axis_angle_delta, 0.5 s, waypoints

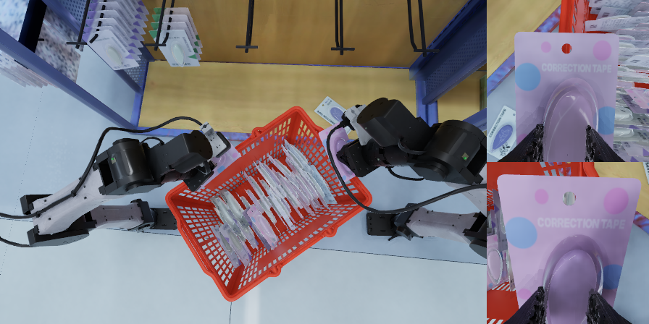R 151 -169 321, 17 38 -91, 51 -82 -25, 29. L 133 146 308, 26 -32 -91, -76 -64 1, 29. Camera -6 2 978, 20 9 -97, 2 -100 -9

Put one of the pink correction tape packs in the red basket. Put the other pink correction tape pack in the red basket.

right position: -3.1 5.7 -2.1; rotation: -0.64 0.13 0.76 10.4; gripper: 0.0
left position: -5.9 -2.4 -2.3; rotation: 0.76 0.21 0.62 2.1; gripper: 0.0
